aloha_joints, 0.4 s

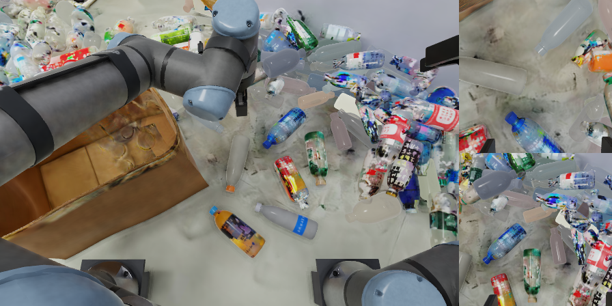R joints -71 -54 -113 -78 83 16, 372 -356 595, 43 0 -90, 2 -100 0, 88. L joints -111 -101 -109 -47 91 -115, 489 -25 341, 20 -6 -98, 98 7 20, 88. Camera 74 6 937, 38 0 -92, 0 -100 0
[-1.945, -1.769, -1.904, -0.826, 1.583, -2.007, 1.00, -1.244, -0.948, -1.972, -1.368, 1.440, 0.276, 1.00]

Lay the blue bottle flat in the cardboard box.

[-2.090, -2.160, -1.632, -0.779, 1.558, -2.674, 1.00, -1.244, -0.948, -1.972, -1.368, 1.440, 0.276, 1.00]
